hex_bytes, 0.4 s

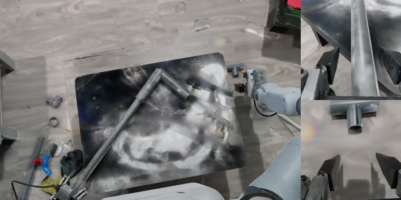R 426 1327 380, -5 91 41, 99 0 13, 55. L -232 1095 -19, 50 50 71, 82 0 -58, 56. Camera 1381, 0 97 22, 100 0 0

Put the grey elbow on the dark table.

80080080080080080073A8B07ED76D800800800732
